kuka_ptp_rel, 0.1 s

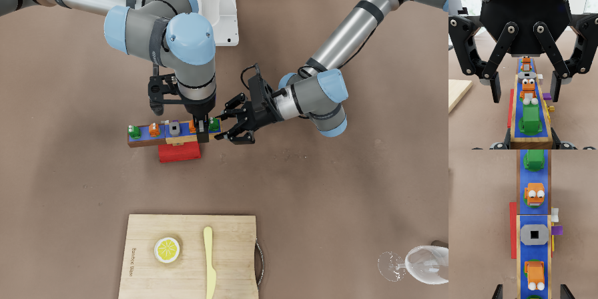R joints 34 -35 80 -94 113 -209, 492 -4 130, 0 3 -100, -100 -6 0, 74. L joints -36 -131 -55 -192 -119 -10, 484 37 98, 6 -86 -51, -100 -7 -1, 49. Camera 848 10 803, -39 5 -92, 5 100 4

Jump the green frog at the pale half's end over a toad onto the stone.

R: PTP_REL {A1 0.01, A2 -0.08, A3 0.06, A4 0.01, A5 0.01, A6 -0.01}
R: GRIP(73.6)
L: GRIP(8.6)
